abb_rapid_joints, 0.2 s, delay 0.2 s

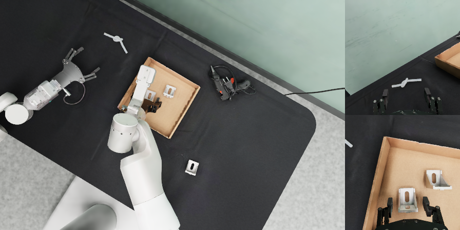R joints 65 7 -79 -62 107 37 -54, 574 14 37, 48 10 -87, 20 -98 0, 58. L joints -11 36 26 -81 -14 -7 1, 577 232 82, 94 -30 -13, -33 -88 -35, 70. Camera 512 -116 889, 6 4 -100, 51 -86 0
T_ROB_R: MoveAbsJ [65.2,6.9,-78.5,-61.6,107.2,37.2,-54.5], vmax, fine, tool0;
T_ROB_R: g_MoveTo 58.1;
T_ROB_L: MoveAbsJ [-10.5,35.7,26.2,-81.0,-13.7,-6.9,1.0], vmax, fine, tool0;
T_ROB_L: g_MoveTo 69.8;

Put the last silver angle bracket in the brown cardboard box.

T_ROB_R: MoveAbsJ [65.4,14.5,-74.6,-77.0,115.1,38.0,-66.6], vmax, fine, tool0;
T_ROB_R: g_MoveTo 59.0;
